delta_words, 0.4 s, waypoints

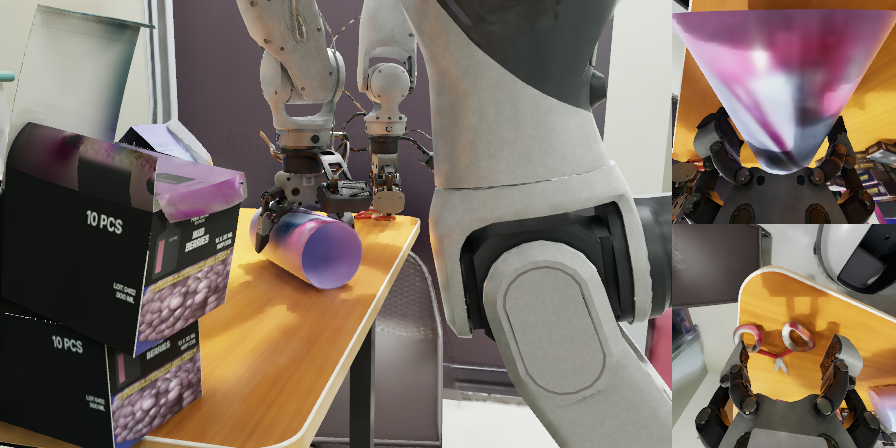R 94 245 1278, 0 100 1, 13 1 -99, 103. L -49 235 920, -1 100 1, -88 0 -48, 121. Camera 269, 0 21 98, 100 0 0

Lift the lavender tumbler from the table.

R down 9 near 1 tipaway 0 close 1 L right 1 down 1 tipaway 0 close 41
